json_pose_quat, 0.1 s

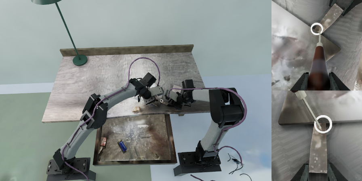R 346 -249 16, 26 50 -83, 91 -41 3, 20. L 356 -132 66, 14 -48 -87, -97 -24 -2, 21. Camera -135 1 884, 57 -3 -82, -5 -100 0
{"right": {"position": [0.346, -0.249, 0.016], "rotation": [0.145, -0.802, -0.521, -0.254], "gripper": 0.020}, "left": {"position": [0.356, -0.132, 0.066], "rotation": [0.149, 0.758, -0.600, 0.208], "gripper": 0.021}}

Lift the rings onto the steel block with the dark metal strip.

{"right": {"rotation": [0.145, -0.801, -0.522, -0.254], "gripper": 0.000}, "left": {"position": [0.349, -0.136, 0.067], "rotation": [0.156, 0.755, -0.603, 0.206], "gripper": 0.000}}
